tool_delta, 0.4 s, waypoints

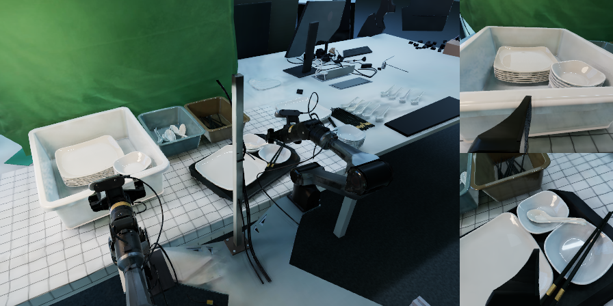R 188 622 961, -30 63 72, 95 17 25, 87. L -341 613 671, -40 19 90, 91 -4 41, 100. Camera 772, 0 59 81, 100 0 0

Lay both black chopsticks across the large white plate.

R498516523473447541488
